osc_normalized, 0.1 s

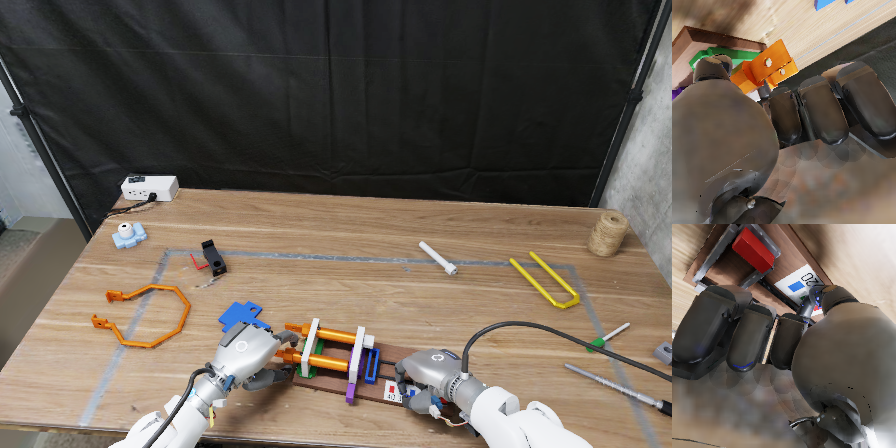R 378 -69 19, 9 9 -99, -99 -10 -10, 0, tips -63 -159 224, -63 -162 224, -31 -138 134, -12 -143 127, 7 -146 125. L 430 150 52, 48 -33 -81, 83 -14 54, 34, tips -53 149 220, -53 193 221, -18 147 127, 0 152 117, 17 159 112. Camera -65 50 836, 75 2 -66, 4 -100 1

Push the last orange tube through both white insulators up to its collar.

[0.000, 0.000, 0.000, 0.000, 0.000, 0.000, 1.00, 0.000, 0.000, 0.000, 0.000, 0.000, 0.000, 0.000, 0.000, 0.000, 0.000, 0.000, 0.000, 0.000, 0.000, 0.000, -0.001, 0.002, -0.002, -0.003, 0.141, -0.003, 0.21, 0.000, 0.000, 0.000, 0.000, 0.000, 0.000, 0.000, 0.000, 0.000, 0.000, 0.000, 0.000, 0.000, 0.000, 0.000]
